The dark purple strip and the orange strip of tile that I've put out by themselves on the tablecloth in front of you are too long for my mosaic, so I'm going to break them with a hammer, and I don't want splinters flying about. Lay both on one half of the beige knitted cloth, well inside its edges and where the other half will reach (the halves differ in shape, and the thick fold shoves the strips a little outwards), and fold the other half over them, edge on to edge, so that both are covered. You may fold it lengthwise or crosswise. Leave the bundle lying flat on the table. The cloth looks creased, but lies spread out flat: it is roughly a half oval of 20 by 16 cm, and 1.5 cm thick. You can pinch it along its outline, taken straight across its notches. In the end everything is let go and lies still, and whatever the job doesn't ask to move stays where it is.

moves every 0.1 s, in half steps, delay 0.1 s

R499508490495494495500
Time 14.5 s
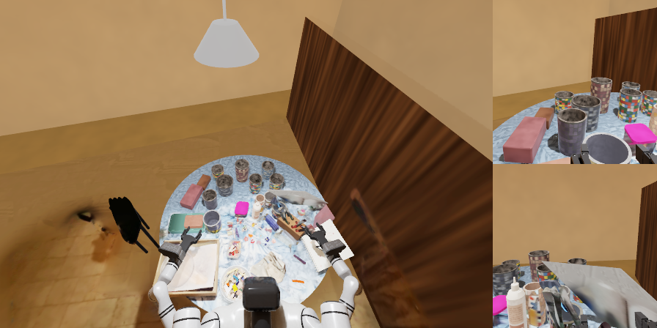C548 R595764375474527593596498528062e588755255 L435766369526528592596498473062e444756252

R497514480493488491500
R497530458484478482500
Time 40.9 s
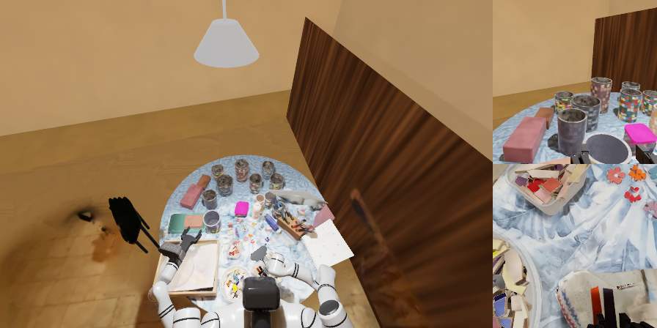C548 R530821330490599514582500557021e587744301 L435766369526528592596498473062e444756252

R510468503
R521458507498496498500
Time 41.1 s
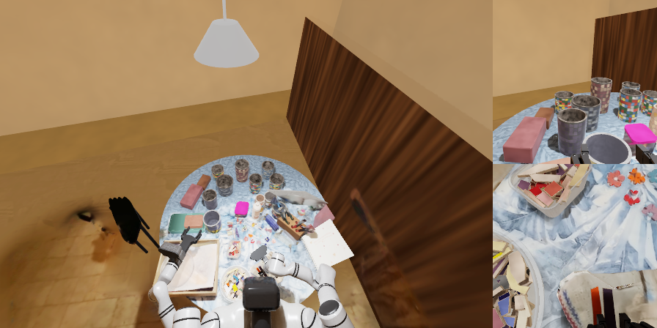C548 R530817330490599514582501558021e587743302 L435766369526528592596498473062e444756252

R551460518495492495507e534464528
R572466527493488493507
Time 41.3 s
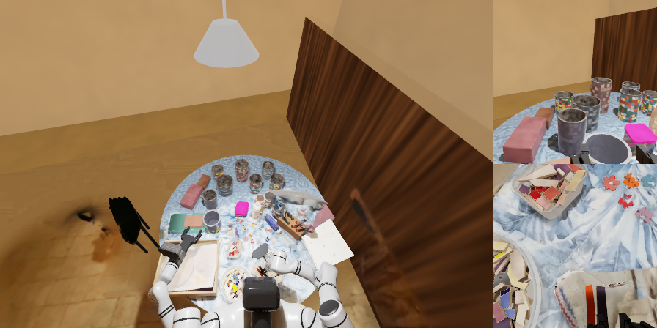C548 R534813331490599511580501560023e591740304 L435766369526528592596498473062e444756252

R593470534493486489511
R597474536491484489508
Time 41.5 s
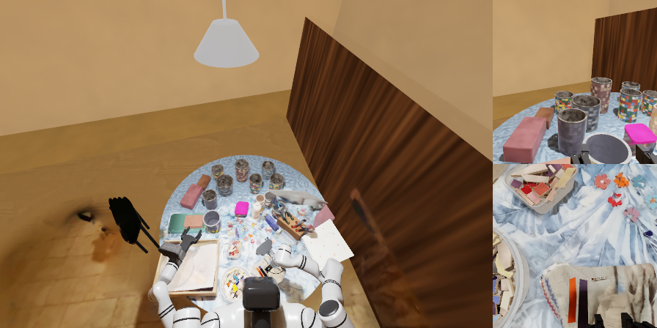C548 R543810334493599508576500565030e595736307 L435766369526528592596498473062e444756252

R595476534489486489510
R589476533491488489507
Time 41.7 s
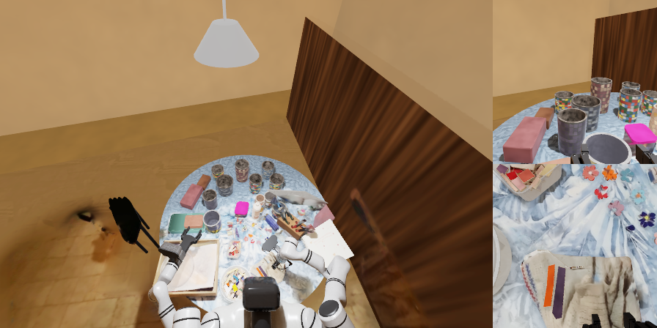C548 R552808338496600503572501570036e600731309 L435766369526528592596498473062e444756252

R563482522495492493506
R540488515498496496500
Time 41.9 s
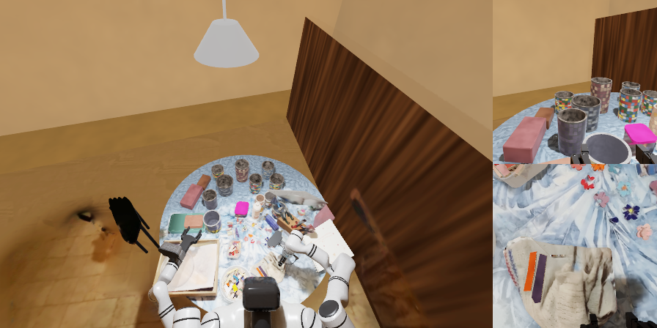C548 R559806341499600501569500572040e602728309 L435766369526528592596498473062e444756252

R519496506
R506498503
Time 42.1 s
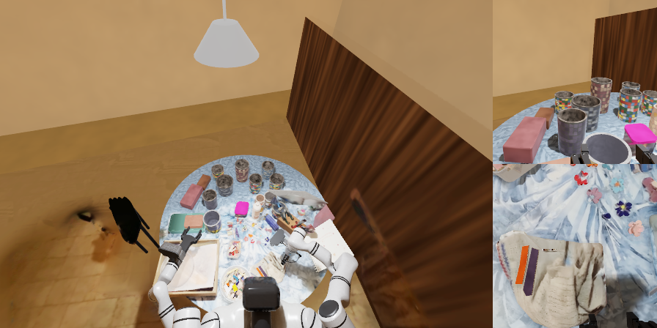C548 R562805341500600500568500573042e603727310 L435766369526528592596498473062e444756252

hold
hold
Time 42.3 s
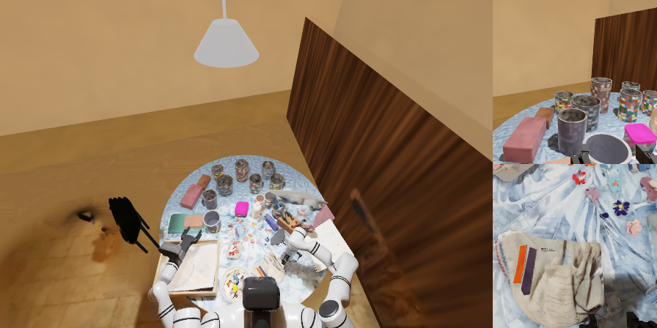C548 R562805341499600500568500573042e603726310 L435766369526528592596498473062e444756252

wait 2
R498510502
R493520507
R480542517
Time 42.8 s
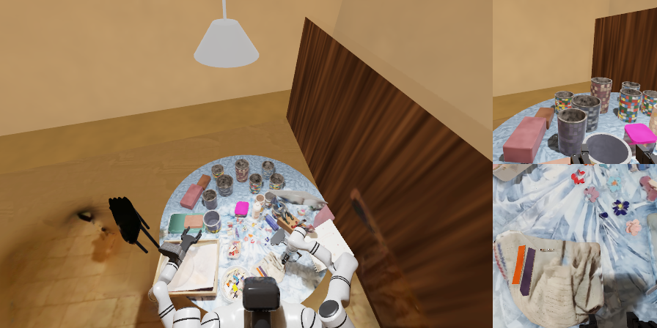C548 R561807342500600500569500573042e602727310 L435766369526528592596498473062e444756252

R473558524
R471560522
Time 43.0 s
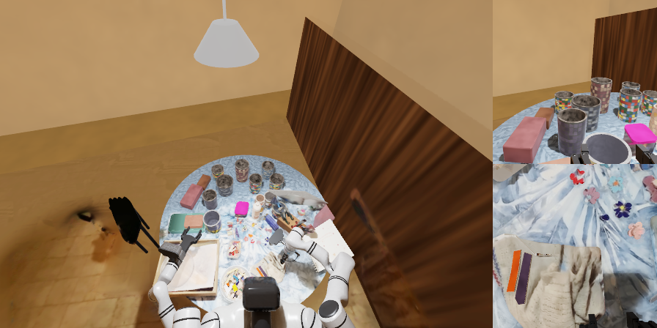C548 R559813345500600500569500573042e599729310 L435766369526528592596498473062e444756252

R472556520
R481544510
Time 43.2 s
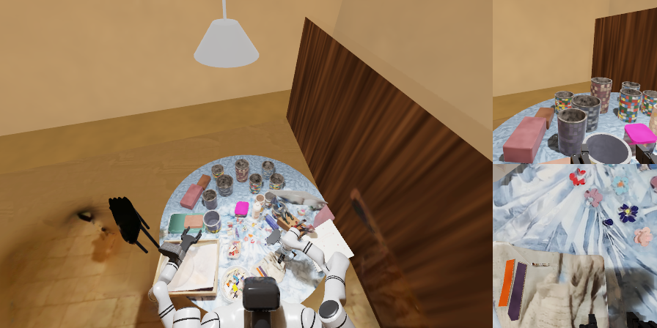C548 R557819347500600500569500573042e596731311 L435766369526528592596498473062e444756252

R488532504
R496520501
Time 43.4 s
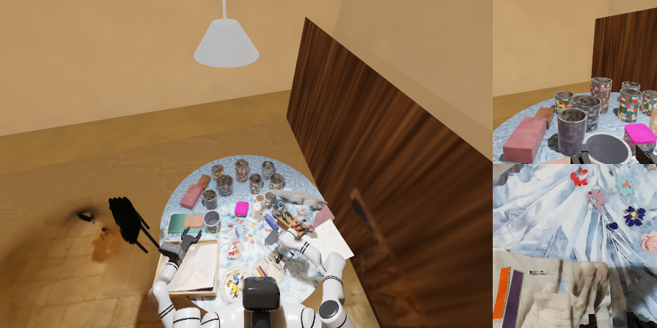C548 R556822347500600500568500573042e594732311 L435766369526528592596498473062e444756252

R498512500
R498510500500500500476
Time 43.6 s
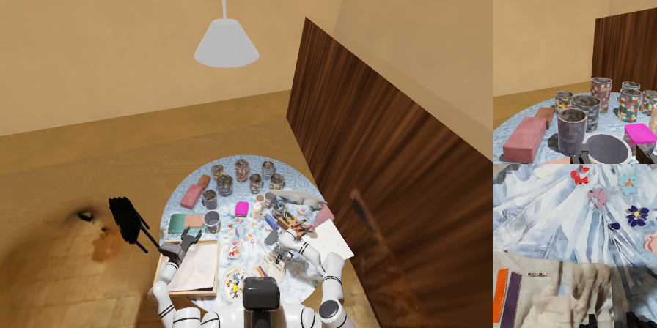C548 R556823347500600500568500573042e593733311 L435766369526528592596498473062e444756252

R498510500500500500477
R502508500500500498467
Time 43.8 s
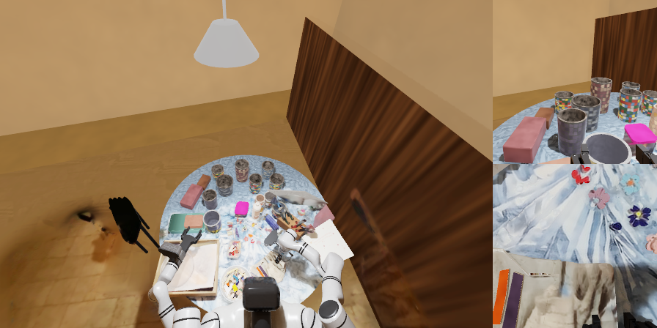C548 R556824348499600500569500573022e593733311 L435766369526528592596498473062e444756252

R502506500500500498479
R496506497498498500490
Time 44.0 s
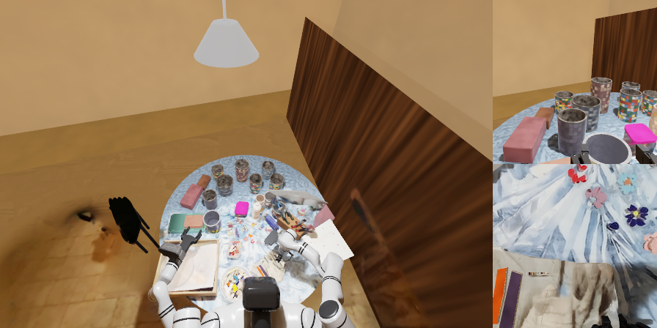C548 R556824348500600500569499573009e592733311 L435766369526528592596498473062e444756252

R496504497500498502492
R498502496500500502492
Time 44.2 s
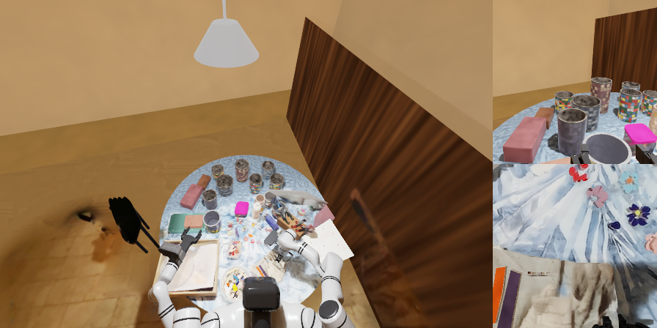C548 R556825348500600500568500573009e592733311 L435766369526528592596498473062e444756252

R499502496500500500492
hold
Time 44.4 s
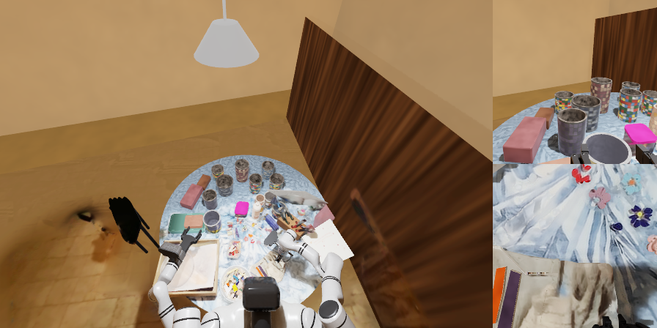C548 R555825348500600500568500573009e592733311 L435766369526528592596498473062e444756252

hold
hold
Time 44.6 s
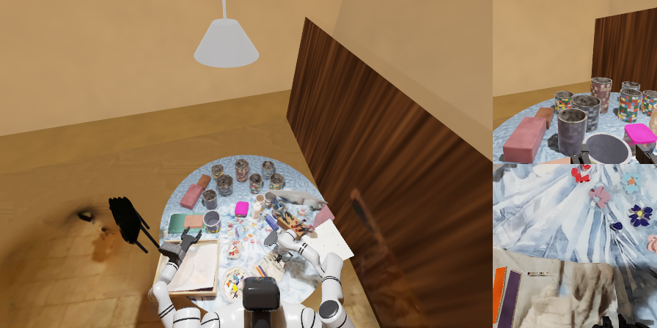C548 R556825348500600501568500573009e592733311 L435766369526528592596498473062e444756252

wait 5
R500490498498502498492
R500480498
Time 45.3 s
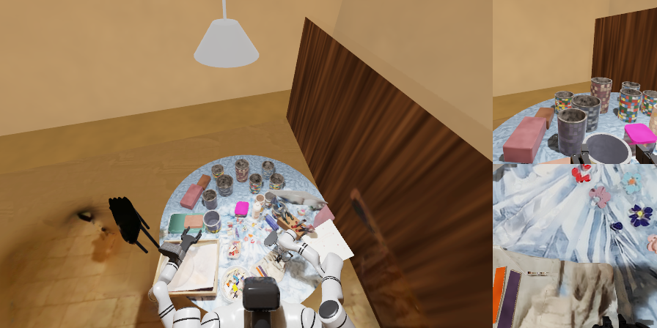C548 R556825347501600500568500573009e592733311 L435766369526528592596498473062e444756252

R492460501495500495492
R490444501493502493492
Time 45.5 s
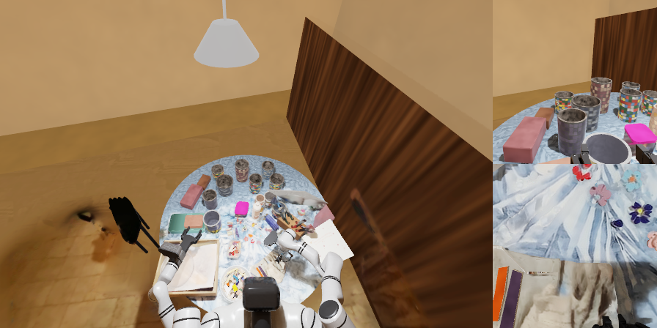C548 R556821346503600497569500573009e591731313 L435766369526528592596498473062e444756252

R480440501493504491492
R479444495493506489492
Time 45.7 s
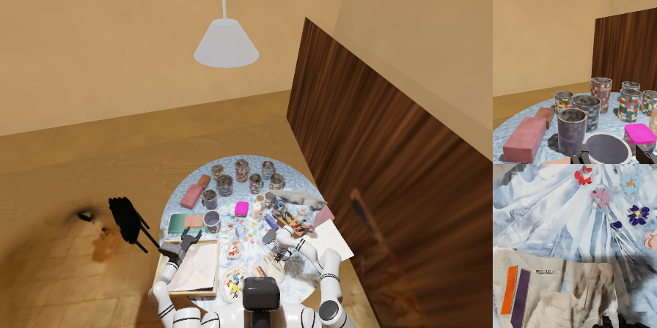C548 R555815346506600494570500571009e588729316 L435766369526528592596498473062e444756252

R468448488495504489492
R464452484498506486492
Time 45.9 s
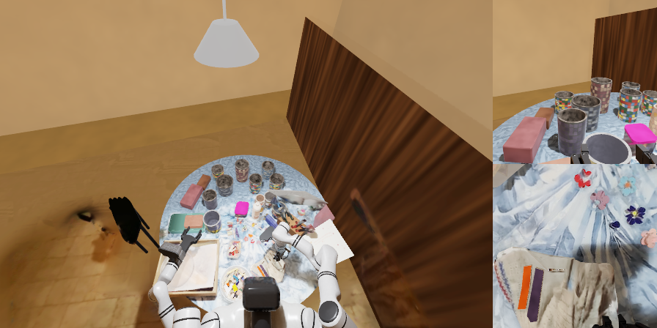C548 R552810344511599491572498569009e583726318 L435766369526528592596498473062e444756252

R457460479500508486492
R453464476502508488492
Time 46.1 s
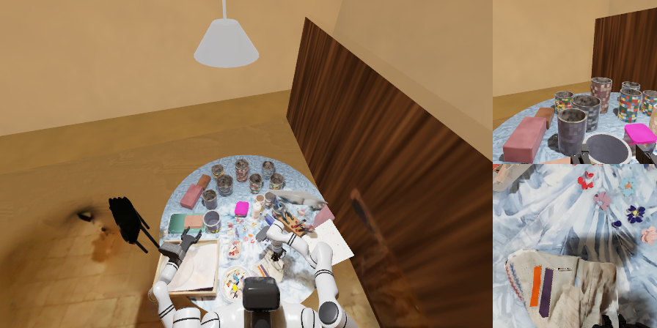C548 R549806342516598491575494566009e578724320 L435766369526528592596498473062e444756252

R450472474504508487492
R448478472504508487492
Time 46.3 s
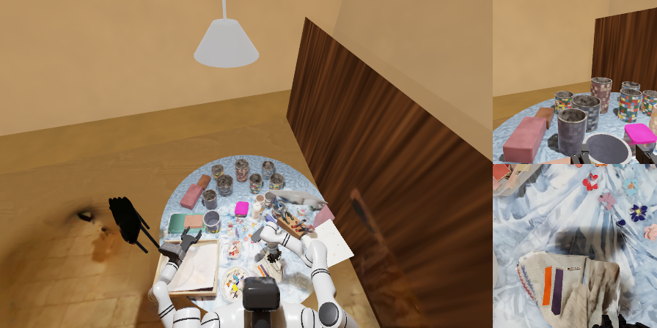C548 R544803339521597491577489563009e572723321 L435766369526528592596498473062e444756252

R446488471505510489492
R446496471507510491492
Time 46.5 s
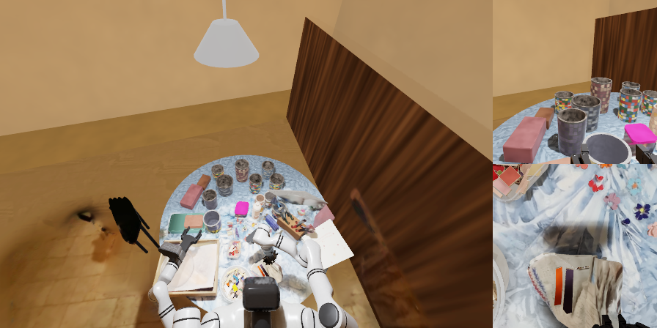C548 R539802335525597491579485559009e566723321 L435766369526528592596498473062e444756252

R448504468507510495492
R450510468508510497492
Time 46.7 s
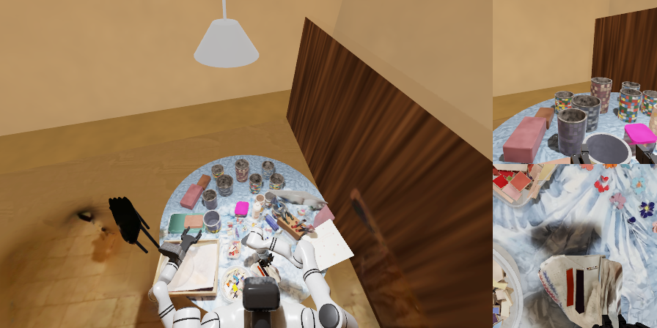C548 R534802332527596493582481555009e560724320 L435766369526528592596498473062e444756252

R458516473506508497492e465490496
R461520477504504499492e472488500
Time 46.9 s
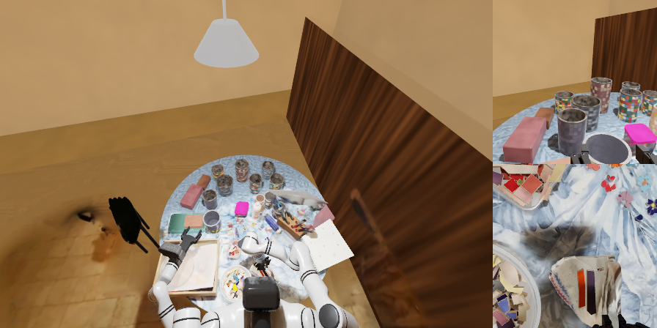C548 R530804329528596494583479551009e556724319 L435766369526528592596498473062e444756252

R464520484502504504492
R470524484502504504492
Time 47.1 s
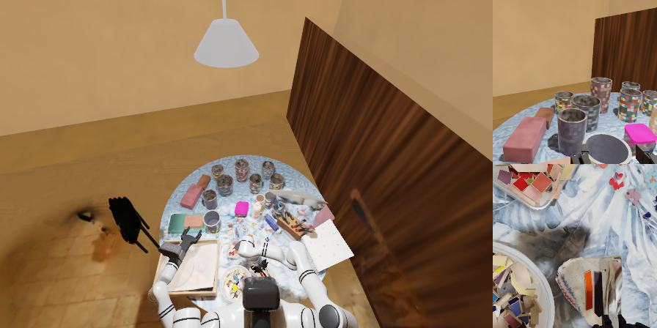C548 R526806327527596494584479550009e554723318 L435766369526528592596498473062e444756252

R478520489
R483514494
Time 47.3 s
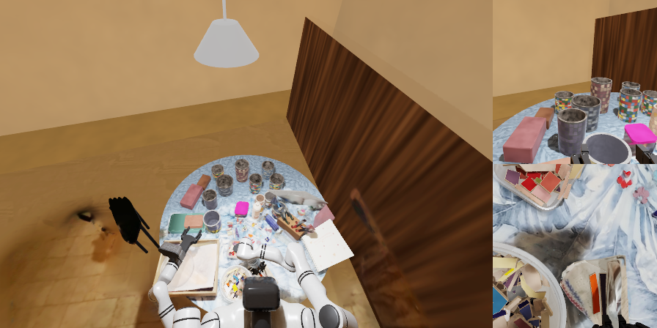C548 R525808325527596494585479548009e552724317 L435766369526528592596498473062e444756252

R490506499e497488506
R494502501e501486508
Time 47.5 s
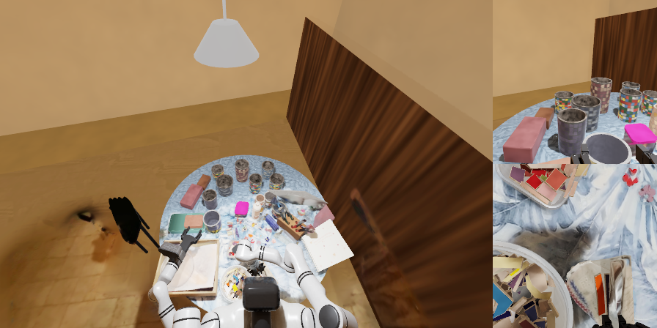C548 R524810324527596495585479549009e552724317 L435766369526528592596498473062e444756252

R497498504
R495498505
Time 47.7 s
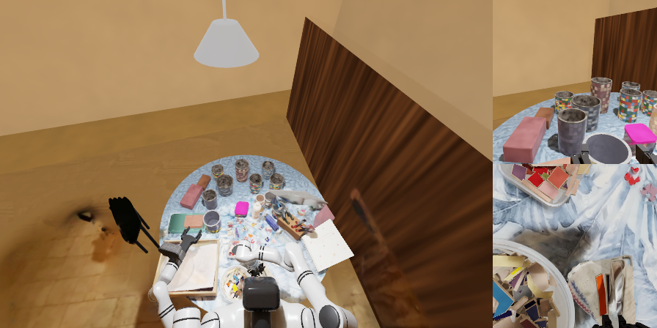C548 R524809325527596495585479549009e552723318 L435766369526528592596498473062e444756252

R495498505
R495498505
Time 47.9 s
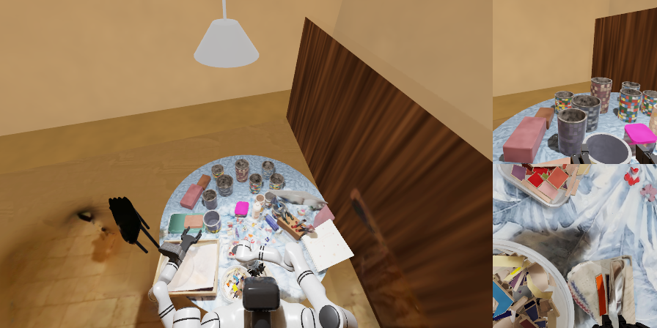C548 R524809325527596495585479549009e552723318 L435766369526528592596498473062e444756252

R496498502
hold
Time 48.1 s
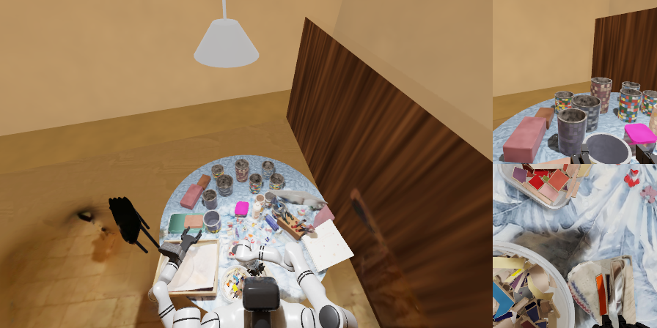C548 R524809325527596495585479549009e552723318 L435766369526528592596498473062e444756252

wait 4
R500500500500500500518
R500500500500500500518
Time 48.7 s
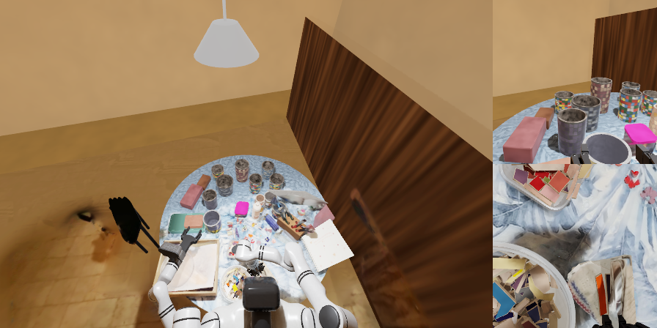C548 R523809325527596495585479549011e552723318 L435766369526528592596498473062e444756252

R500500500500500500514
hold
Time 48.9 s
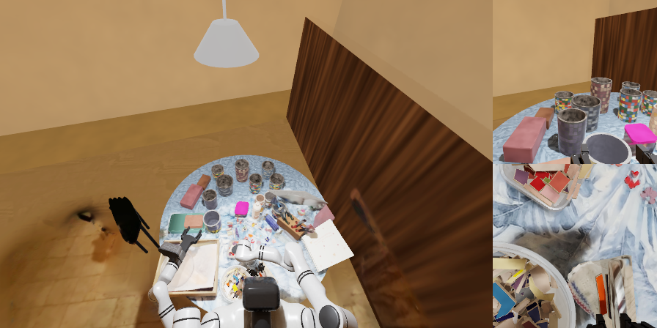C548 R523809325526596495585479549025e552723318 L435766369526528592596498473062e444756252

hold
hold
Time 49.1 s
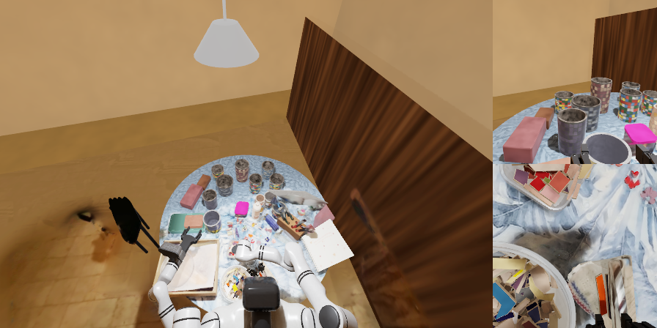C548 R523809325526596495585479549025e552723318 L435766369526528592596498473062e444756252

hold
R502498500500500500508
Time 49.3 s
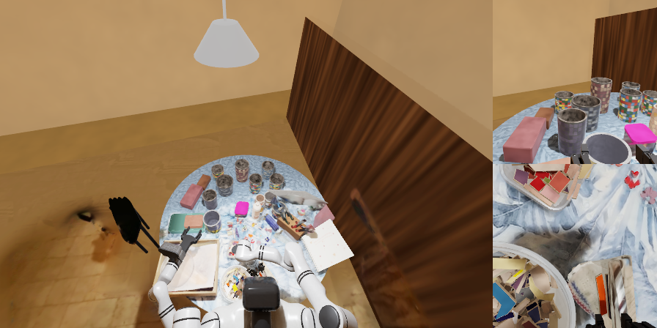C548 R523809325526596495585479549025e552723318 L435766369526528592596498473062e444756252

R502496500500500500508
R498488500500500500506
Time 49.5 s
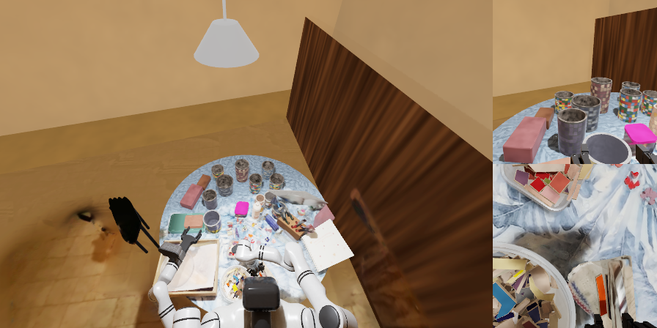C548 R523809325526596495585479549032e552722318 L435766369526528592596498473062e444756252

R496480501
R508466503503498506500e527472523
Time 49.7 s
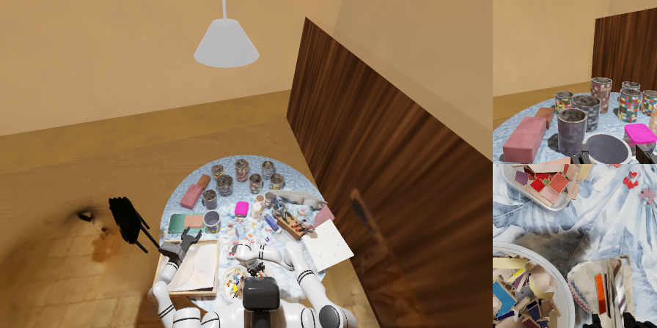C548 R523807325526596495585479548034e553721319 L435766369526528592596498473062e444756252

R523458505503496510500e554470531
R560462514504494518505
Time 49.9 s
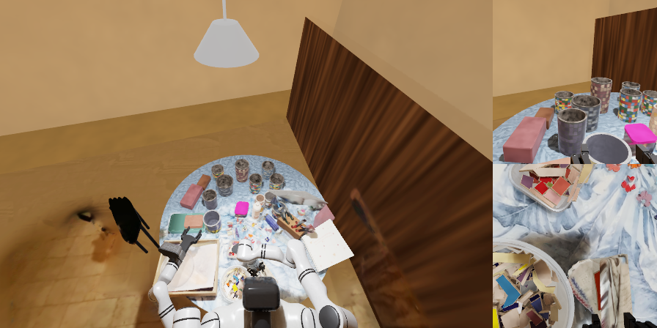C548 R524803325522597497585482550034e559719321 L435766369526528592596498473062e444756252

R591468517505492524500
R611474518505494524500
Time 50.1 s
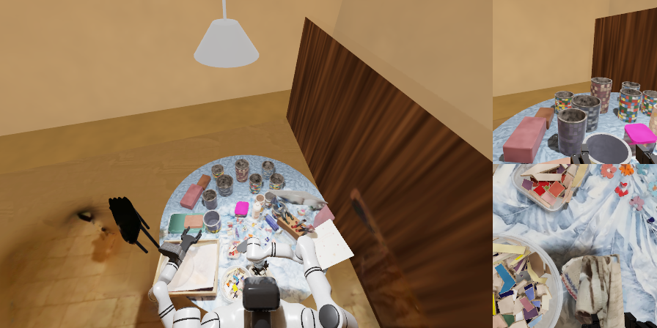C548 R532799326513599499584489554038e573718323 L435766369526528592596498473062e444756252

R607478517505494526500
R580486512505498520500
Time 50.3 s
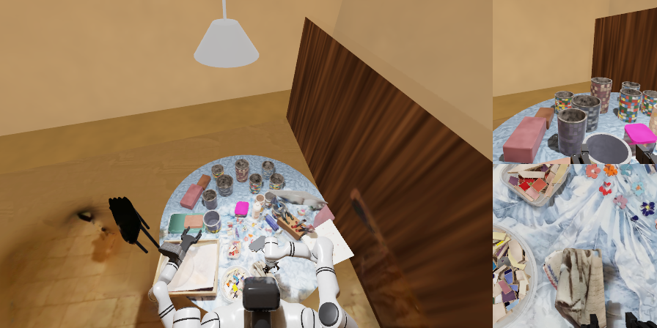C548 R542796328503600502582497557038e589718321 L435766369526528592596498473062e444756252

R558490509504500512500
R523494503501498506500
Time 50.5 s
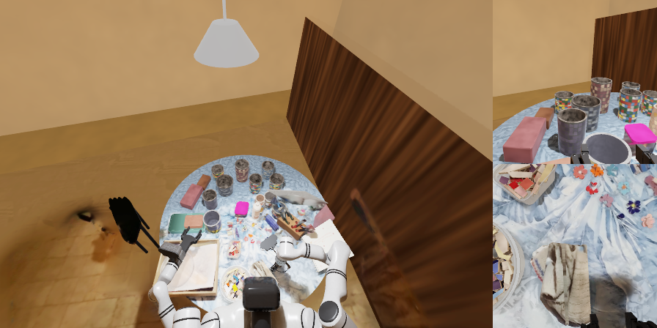C548 R548795329498600503582500558038e599717317 L435766369526528592596498473062e444756252

R510500501e509508491
Re499510496
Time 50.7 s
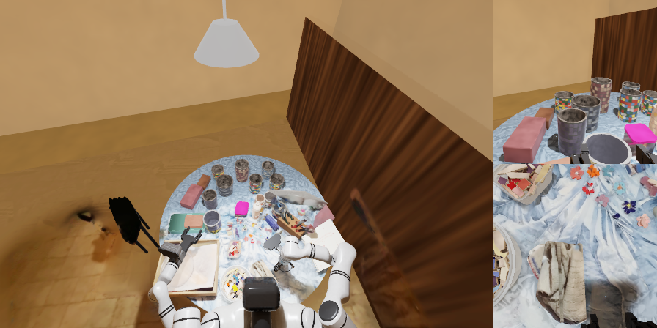C548 R549795329498600503582500557038e601717316 L435766369526528592596498473062e444756252

hold
hold
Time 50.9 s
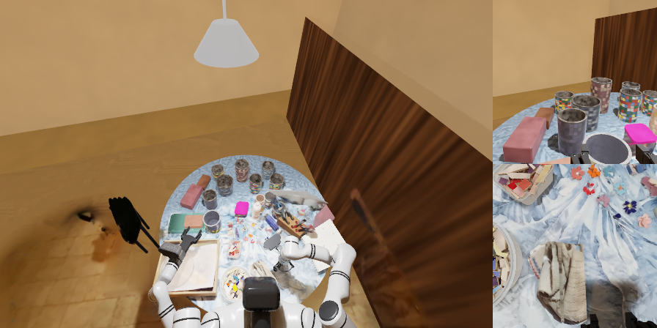C548 R549795329498600503582500557038e601718316 L435766369526528592596498473062e444756252

hold
hold
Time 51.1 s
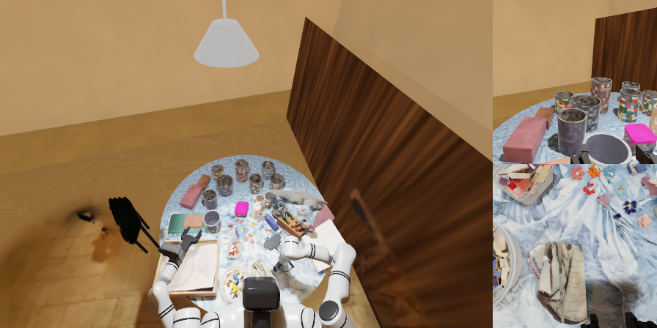C548 R549795329498600503582500557038e601718316 L435766369526528592596498473062e444756252

hold
hold
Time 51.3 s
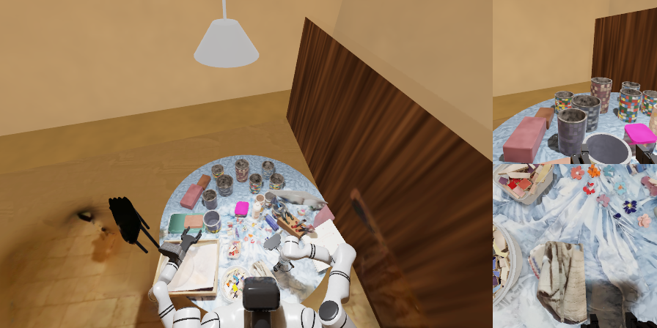C548 R549795329498600503582500557038e601718316 L435766369526528592596498473062e444756252

hold
hold
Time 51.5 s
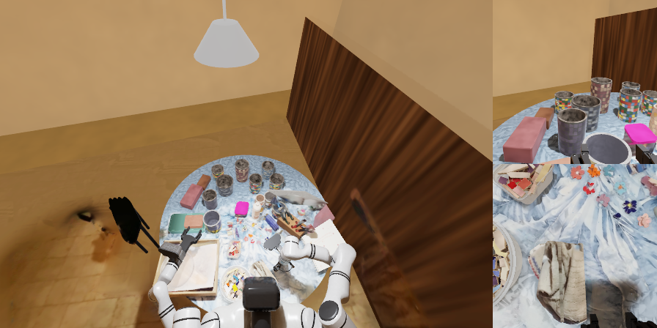C548 R549795329498600503582500557038e601718316 L435766369526528592596498473062e444756252

hold
hold
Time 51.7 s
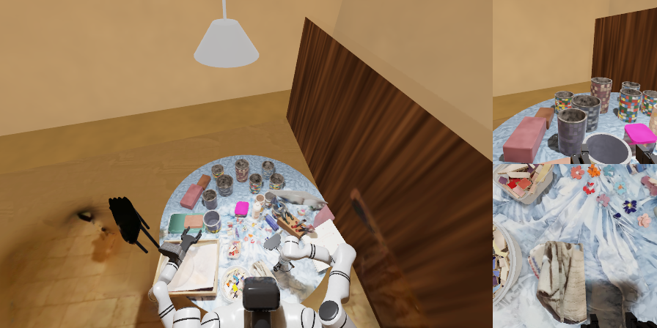C548 R549795329498600503582500557038e601718316 L435766369526528592596498473062e444756252

hold
hold
